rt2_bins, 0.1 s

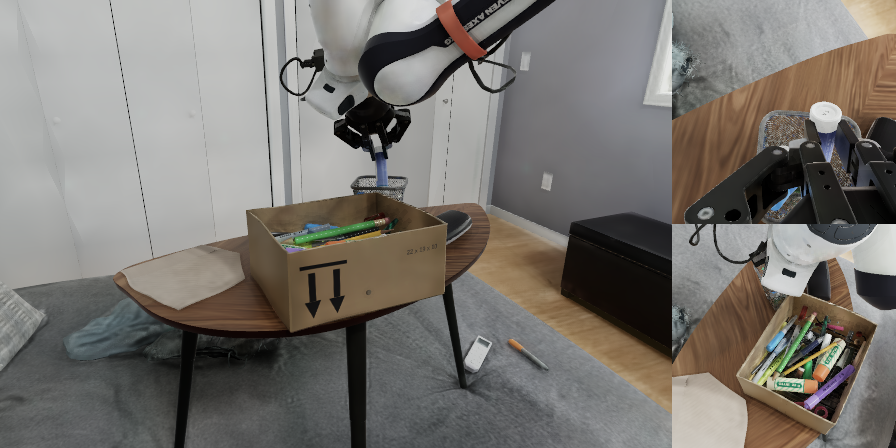R 719 98 164, 42 -50 -76, -64 -76 14, 19. Camera 36 595 309, 82 -48 -32, -52 -86 -4

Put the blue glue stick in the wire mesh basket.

0 127 128 121 129 128 127 255
